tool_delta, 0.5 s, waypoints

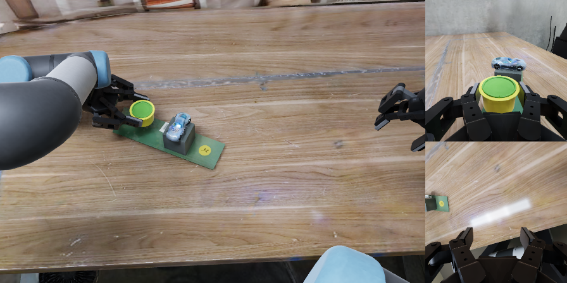R 324 750 530, -32 94 13, 86 35 -37, 67. L -164 939 727, 95 24 -19, -19 0 -98, 52. Camera 1009, 0 82 57, 100 0 0

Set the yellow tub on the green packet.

R497502499500500500501 L466500499501502499460
